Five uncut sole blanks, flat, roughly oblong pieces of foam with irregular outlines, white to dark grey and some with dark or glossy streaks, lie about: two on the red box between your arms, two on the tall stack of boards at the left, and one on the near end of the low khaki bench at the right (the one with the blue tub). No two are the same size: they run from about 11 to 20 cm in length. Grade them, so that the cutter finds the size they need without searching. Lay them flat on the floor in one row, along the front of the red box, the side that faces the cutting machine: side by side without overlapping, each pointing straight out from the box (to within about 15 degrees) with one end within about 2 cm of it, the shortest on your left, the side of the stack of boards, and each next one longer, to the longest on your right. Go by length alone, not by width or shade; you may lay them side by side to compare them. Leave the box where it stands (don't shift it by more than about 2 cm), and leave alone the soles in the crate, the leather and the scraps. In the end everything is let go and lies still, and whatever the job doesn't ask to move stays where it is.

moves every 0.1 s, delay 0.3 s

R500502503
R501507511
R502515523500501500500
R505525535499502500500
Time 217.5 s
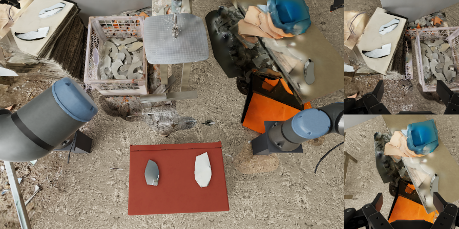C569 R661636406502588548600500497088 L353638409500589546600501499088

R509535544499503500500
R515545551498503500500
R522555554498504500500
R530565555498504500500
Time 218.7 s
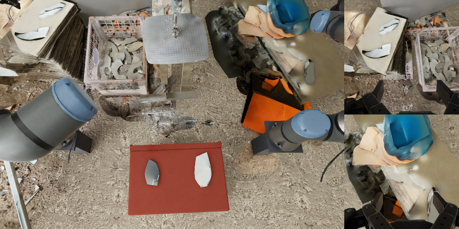C569 R691694446507589544599499485088 L353638409500589546600501499088

R547579477499504501500
R540570473500504501500
R533559473
R525548474500502500500
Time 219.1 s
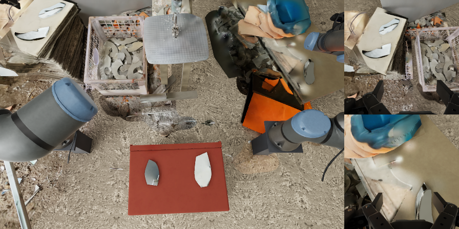C569 R711727442509590543598499480088 L353638409500589546600501499088

R518534479
R510521486
R504509494
R501503499
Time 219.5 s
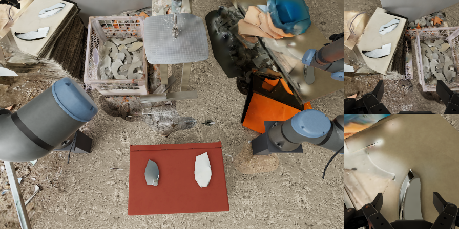C569 R722747432510590543597500477088 L353638409500589546600501499088

hold
hold
hold
hold
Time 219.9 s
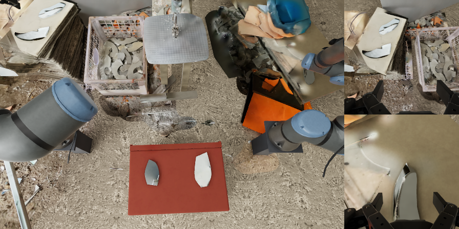C569 R724751430510590542597500476088 L353638409500589546600501499088

R500516501
R498545499
R497558497
R497539497
R499512499
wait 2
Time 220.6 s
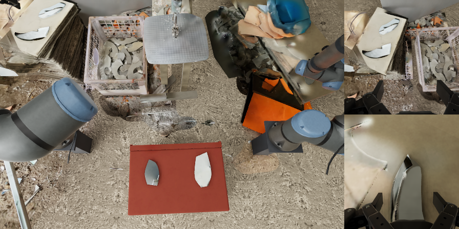C569 R723766429510590542597500476088 L353638409500589546600501499088

hold
R500499500500500500460
R500499500500500500460
R500500500500500500460
R500500500500500500460
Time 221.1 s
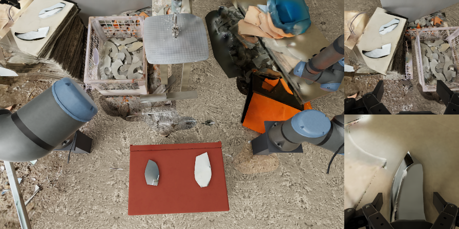C569 R723766429510590543597500476087 L353638409500589546600501499088

R500500500500500500460
R500500500500500500460
R500495500500500500460
R500490500
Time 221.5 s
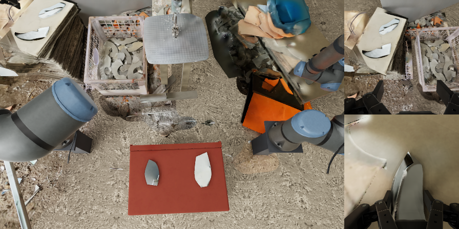C569 R723766429510590543597500476061 L353638409500589546600501499088

R500485500
R500484500
R500489500
R500495500
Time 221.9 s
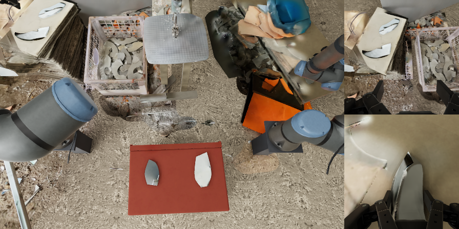C569 R723764429510590542597500476061 L353638409500589546600501499088

hold
hold
R494499502500498500490
R475498506499491499490
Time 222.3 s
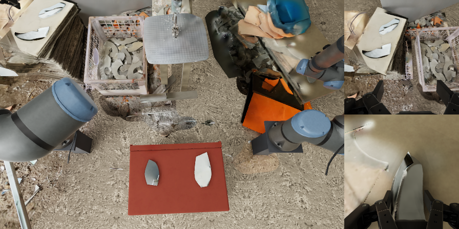C569 R723761429510590543597500476061 L353638409500589546600501499088

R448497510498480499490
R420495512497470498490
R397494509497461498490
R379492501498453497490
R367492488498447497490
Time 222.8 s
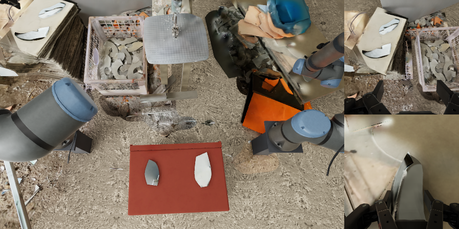C569 R711760432505591542600499491061 L353638409500589546600501499088

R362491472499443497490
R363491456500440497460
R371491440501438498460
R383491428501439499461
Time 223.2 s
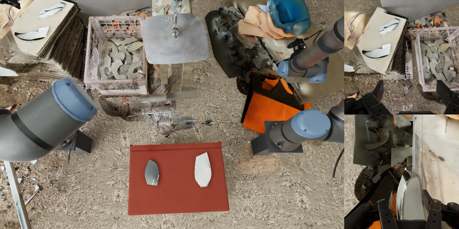C569 R668758433484592536587496548053 L353638409500589546600501499088

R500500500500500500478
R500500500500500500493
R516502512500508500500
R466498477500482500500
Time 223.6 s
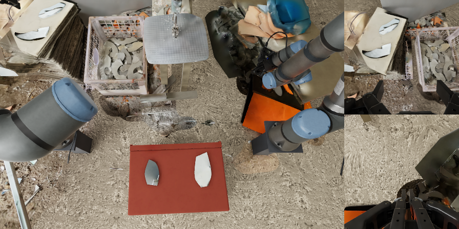C569 R624755414467593518534494594004 L353638409500589546600501499088

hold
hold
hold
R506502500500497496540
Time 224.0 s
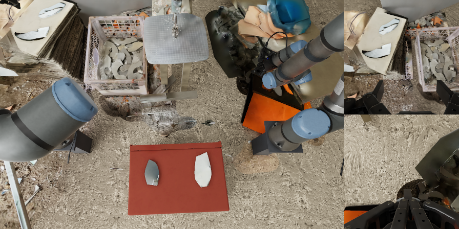C569 R626755416467593519538494592000 L353638409500589546600501499088

R512504500500494493540
R516505500500492490540
R514504501500494492540
R514504501500494491540
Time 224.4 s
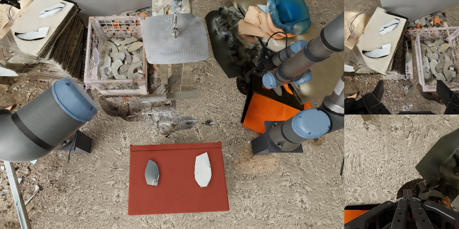C569 R627756416469593518536494593009 L353638409500589546600501499088

R515504501500493491540
R516504500500492490532
R514504500500493492519
R514504500500494492506
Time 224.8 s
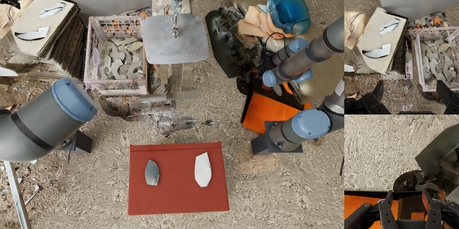C569 R633758415478596515527491596062 L353638409500589546600501499088

R514504501500493491500
R516505501500493490500
R514504501500493491500
R514504501500494492500
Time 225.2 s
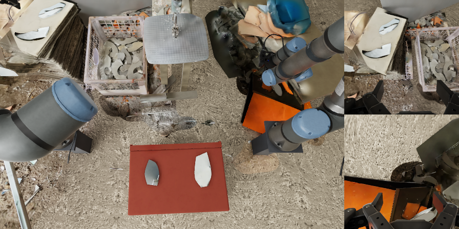C569 R638759415488598513518489598087 L353638409500589546600501499088

R515505500499493491500
R516505500499492491500
R514505500500493491500
R514505500500493492500
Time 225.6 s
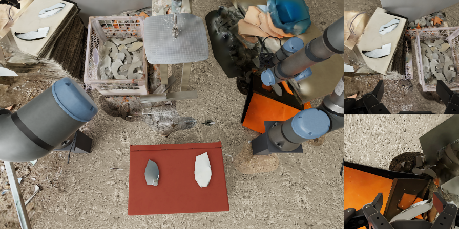C569 R643761415498599512508488599087 L353638409500589546600501499088

R515505500500493491500
R517505500499493490500
R514505500500494491500
R514505499500494491500
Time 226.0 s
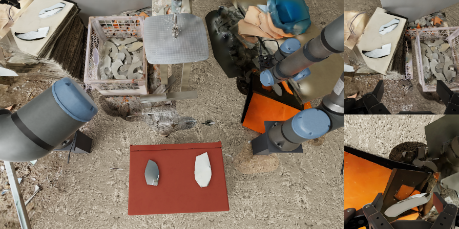C569 R649763415508599512498489599087 L353638409500589546600501499088

R515505499500493491500
R516505500499492491500
R515505500499493492500
R513504500499494493500
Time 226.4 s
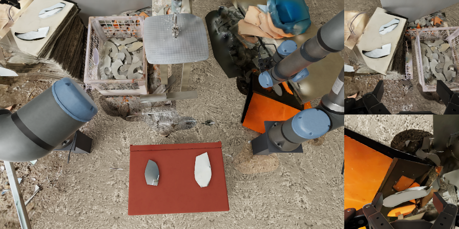C569 R654764415518598512489490599087 L353638409500589546600501499088

R512503500500495493500
R511503500500495493500
R510503500500495494500
R509503500500496495500
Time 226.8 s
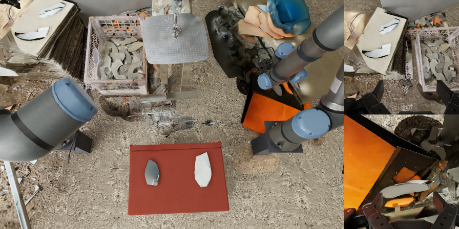C569 R659766415527596512480493598087 L353638409500589546600501499088

R508503500500496495500
R506502500500497496500
R505502500500497496500
R505502500500498497500
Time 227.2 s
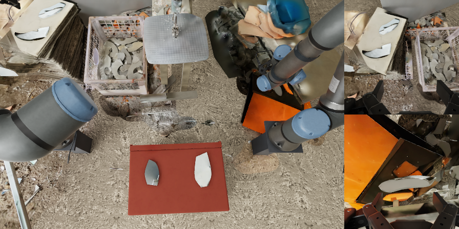C569 R663767415533593514474495596087 L353638409500589546600501499088

R505502499500498497500
R505501499499498497500
R505501499499498497500
R504502500499498497500
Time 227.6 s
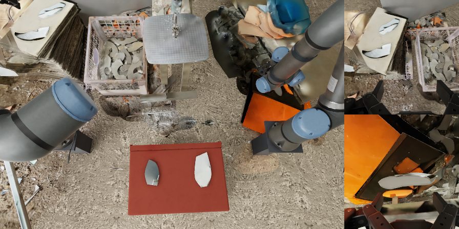C569 R665768415537592515471496596087 L353638409500589546600501499088

R503502500
R503501501500498498500
R503500501
R504501500500498498500
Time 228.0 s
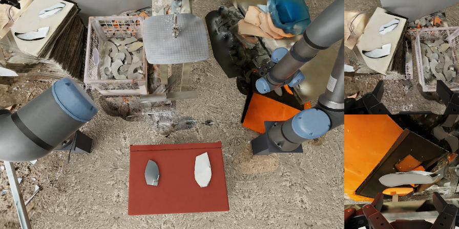C569 R666768414539591515469498595087 L353638409500589546600501499088

R503501499
R503501499500498498500
R503501500
R503501500500498498500
